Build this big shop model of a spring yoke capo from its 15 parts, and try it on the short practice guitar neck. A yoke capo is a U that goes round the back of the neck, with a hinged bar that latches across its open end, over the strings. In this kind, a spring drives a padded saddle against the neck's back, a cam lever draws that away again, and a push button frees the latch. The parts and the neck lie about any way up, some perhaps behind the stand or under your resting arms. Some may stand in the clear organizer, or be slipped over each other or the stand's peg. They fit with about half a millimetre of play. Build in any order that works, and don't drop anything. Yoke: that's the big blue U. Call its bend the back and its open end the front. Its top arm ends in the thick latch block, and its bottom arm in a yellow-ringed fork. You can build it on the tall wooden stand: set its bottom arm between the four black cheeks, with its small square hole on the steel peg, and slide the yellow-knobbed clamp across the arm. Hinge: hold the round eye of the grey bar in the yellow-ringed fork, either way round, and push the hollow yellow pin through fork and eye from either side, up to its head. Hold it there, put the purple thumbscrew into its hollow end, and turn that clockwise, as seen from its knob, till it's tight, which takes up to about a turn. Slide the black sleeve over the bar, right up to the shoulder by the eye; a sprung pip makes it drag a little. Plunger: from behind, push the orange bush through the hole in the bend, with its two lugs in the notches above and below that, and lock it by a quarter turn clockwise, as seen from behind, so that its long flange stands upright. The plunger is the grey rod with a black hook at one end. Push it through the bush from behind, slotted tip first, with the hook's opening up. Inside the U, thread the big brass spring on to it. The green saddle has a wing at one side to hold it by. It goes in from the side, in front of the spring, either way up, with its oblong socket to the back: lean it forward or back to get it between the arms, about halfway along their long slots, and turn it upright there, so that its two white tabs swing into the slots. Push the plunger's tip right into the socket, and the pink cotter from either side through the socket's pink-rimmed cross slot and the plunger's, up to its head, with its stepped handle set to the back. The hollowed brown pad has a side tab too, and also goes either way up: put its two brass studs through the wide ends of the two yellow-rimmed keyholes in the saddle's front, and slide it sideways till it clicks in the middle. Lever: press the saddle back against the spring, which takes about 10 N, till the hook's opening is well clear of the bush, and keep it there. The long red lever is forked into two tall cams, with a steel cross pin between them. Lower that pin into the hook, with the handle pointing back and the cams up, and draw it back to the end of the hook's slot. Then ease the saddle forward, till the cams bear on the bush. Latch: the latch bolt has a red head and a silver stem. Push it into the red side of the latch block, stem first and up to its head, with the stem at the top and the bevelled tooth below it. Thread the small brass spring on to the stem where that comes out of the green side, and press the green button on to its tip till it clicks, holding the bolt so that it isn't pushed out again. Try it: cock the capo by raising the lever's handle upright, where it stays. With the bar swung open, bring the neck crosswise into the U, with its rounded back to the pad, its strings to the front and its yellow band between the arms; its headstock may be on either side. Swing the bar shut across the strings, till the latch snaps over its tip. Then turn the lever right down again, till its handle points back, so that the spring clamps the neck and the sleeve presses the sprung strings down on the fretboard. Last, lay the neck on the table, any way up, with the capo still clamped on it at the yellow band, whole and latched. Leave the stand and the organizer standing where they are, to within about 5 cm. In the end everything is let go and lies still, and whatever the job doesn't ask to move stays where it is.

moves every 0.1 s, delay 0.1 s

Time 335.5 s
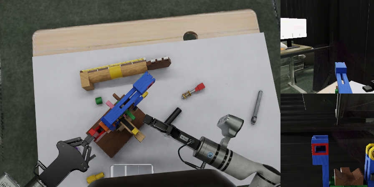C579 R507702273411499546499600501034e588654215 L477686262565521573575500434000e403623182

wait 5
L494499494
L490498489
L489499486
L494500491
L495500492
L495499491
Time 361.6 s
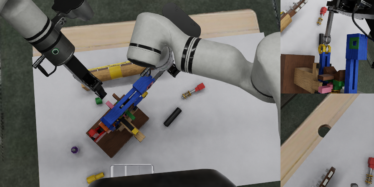C579 R523711311520596518572498431010e553614280 L483682283547578459561437452000e436606267

R498501498
hold
hold
hold
R499500499
R497500497
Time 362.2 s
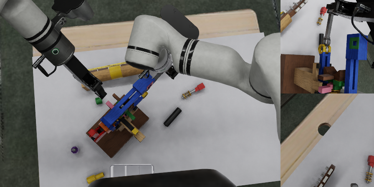C579 R522711310520596518572498431010e553614279 L483682283547578459561437452000e436606267

R496501495
R495501495
R497501496
R497501497
R497501496
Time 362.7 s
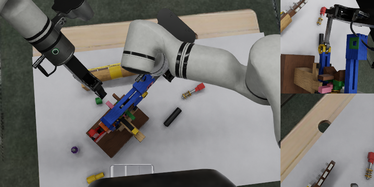C579 R520711308520596518573498431010e551614279 L483682283547578459561437452000e436606267

R497501496
R497501497
R496501496
R497501496
R497501497
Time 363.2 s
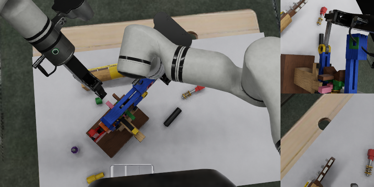C579 R519712306520596518572498431010e550615278 L483682283547578459561437452000e436606267

R497501497
R498501497
R498501497
R498501497
R498501497
R498501497
R498501497
R498501497
R498500497 L487498492504501500539
R498500498 L475495483508503500539
R497501498 L466495483510502501529
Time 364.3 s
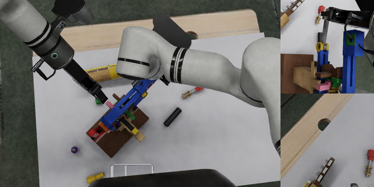C579 R519712306521596519572498431010e550615278 L481681280546579460559439448020e429605264

R497501498 L469502482510502501509
R497500498 L471507479511502501500
R497500498 L471510477511502501500
R497500498 L474513478510502501500
R497500498 L477517477510502501500
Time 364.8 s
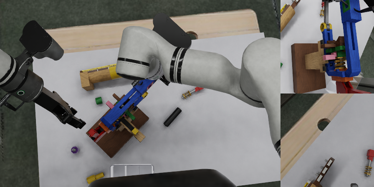C579 R519712306521596519572498431010e549615278 L467683269544586473556451434038e405602247

R497500498 L479518476510503501500e476505459
R497500498 L486511486506501501500e487506474
R497500498 L488514486505501501500
R497500498 L488520483509502500500
R497500498 L484524475509502501500
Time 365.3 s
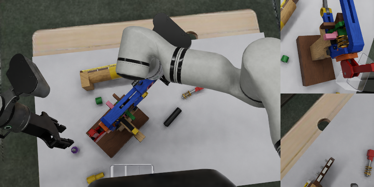C579 R519712306521596519572498431010e549615278 L460691259542589484552462424038e395603231

R497500498 L489515485505501501500
R497500498 L491516486504501501500
R497500498 L491523483507502501500
R497500498 L489528475507502501500
R497500498 L493517486504501500500
